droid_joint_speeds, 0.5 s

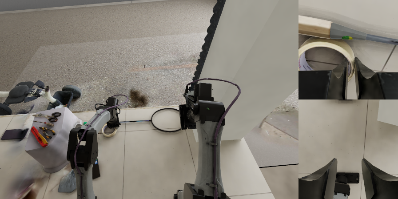R joints -11 86 111 -88 -6 -10, 276 -252 301, 47 1 -88, 0 -100 -1, 42. L joints -10 126 97 -44 -7 -20, 452 135 17, 31 7 -95, 19 -98 -1, 10. Camera -42 -57 886, 64 -4 -77, -7 -100 0

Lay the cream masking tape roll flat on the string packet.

[0.00, 0.00, 0.00, 0.00, 0.00, 0.00, 0.51, 0.00, -0.16, 0.19, -0.27, -0.01, -0.01, 1.00]
